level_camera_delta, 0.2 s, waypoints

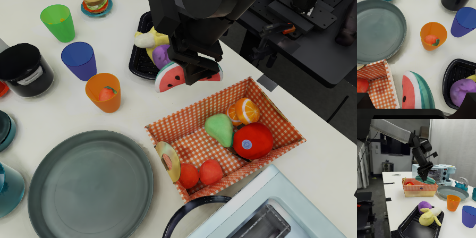R 25 399 310, -55 83 -10, -19 0 98, 45. Camera 556, 1 89 46, 100 -1 0

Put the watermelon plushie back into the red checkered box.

R510497464498508499489
